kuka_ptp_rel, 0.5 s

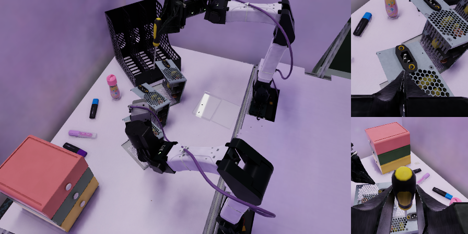R joints 7 87 82 13 -51 9, 415 -120 405, 53 84 9, 85 -53 -5, 26. L joints -9 87 50 21 43 12, 403 129 191, 59 -78 -20, -80 -60 -3, 0. Camera 84 595 942, 21 -57 -80, -94 -35 0

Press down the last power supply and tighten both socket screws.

R: GRIP(0.0)
L: PTP_REL {A1 -0.15, A2 0.35, A3 -0.03, A4 -0.82, A5 -0.47, A6 0.14}
L: GRIP(0.1)
